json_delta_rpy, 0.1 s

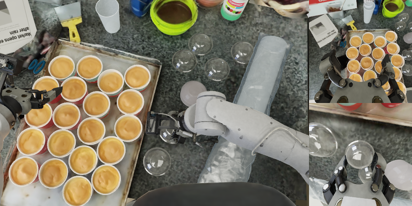R 373 -20 19, 2 34 -94, 100 -9 -1, 75. L 456 350 239, 77 -21 -60, -26 -96 -1, 121. Camera 190 41 916, 29 0 -96, 0 -100 0

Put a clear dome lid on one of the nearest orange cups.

{"right": {"position": {"x": -2.5, "y": 1.7, "z": 17.2}, "rotation": {"roll": -0.1, "pitch": 0.2, "yaw": -0.2}, "grip": 0.50}}
